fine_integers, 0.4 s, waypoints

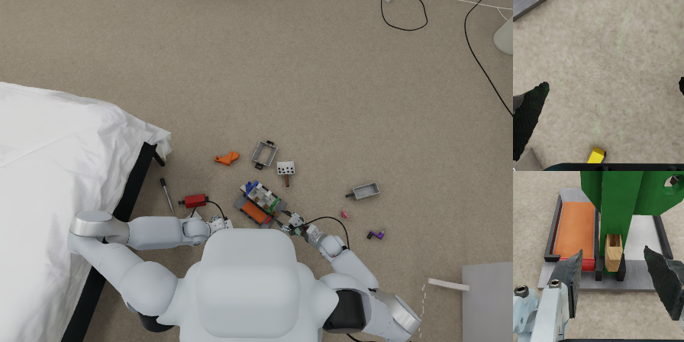R 334 -116 88, 53 69 -50, 79 -62 -1, 51. L 265 123 77, 16 -32 -93, -93 -36 -4, 100. Camera 43 -14 1495, 34 0 -94, 1 -100 0
33392,-11630,8849,-21502,-10442,-12426,5067,26473,12341,7658,24103,-16667,4799,10046

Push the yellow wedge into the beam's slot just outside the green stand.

33392,-11611,8855,-21497,-10424,-12441,5132,24308,24199,8378,21073,-20807,2470,10060
